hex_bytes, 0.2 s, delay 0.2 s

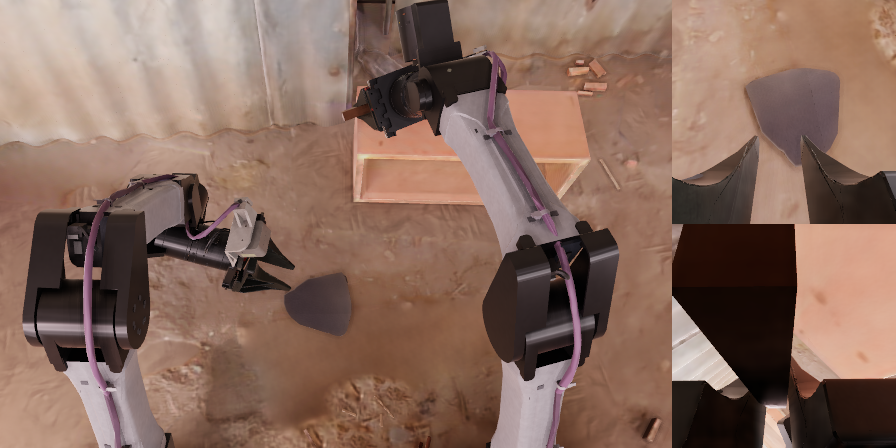R 51 674 513, -23 80 55, 35 60 -72, 13. L -67 807 300, 94 30 -14, -14 -2 -99, 31. Camera 864, 1 90 43, 100 -1 0

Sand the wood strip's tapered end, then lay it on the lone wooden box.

9138027927CE73B92AFFF81381D8167F27F2804A40
